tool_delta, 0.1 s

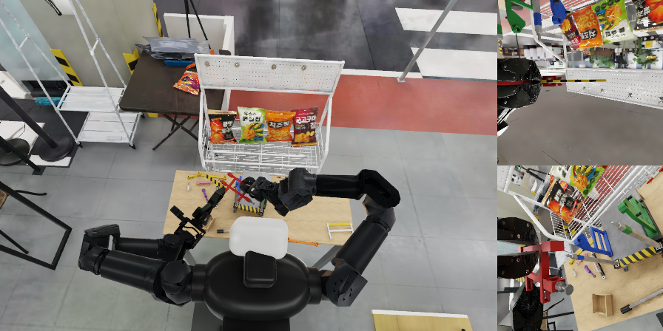R 3 1053 550, -48 70 53, -62 17 -77, 9. L -83 1072 527, 58 -17 80, -9 -99 -14, 3. Camera 1408, 2 85 52, 100 -3 0

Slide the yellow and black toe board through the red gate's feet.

R500500500500500500491 L499499503500501499497
